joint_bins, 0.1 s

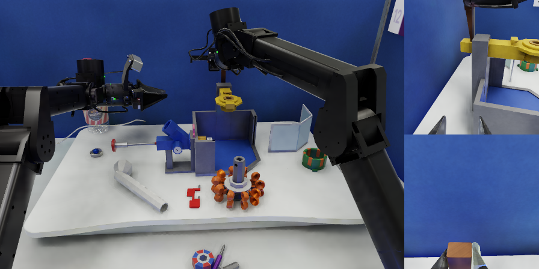R joints 27 131 137 -26 27 10, 618 -85 233, 94 -3 -34, -4 -100 0, 18. L joints -3 143 127 -1 70 18, 590 83 154, 23 -97 -9, -97 -23 0, 28. Camera -209 29 465, 88 -6 -48, -7 -100 0

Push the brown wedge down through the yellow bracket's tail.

128 127 124 131 128 129 0 128 128 128 128 128 128 83
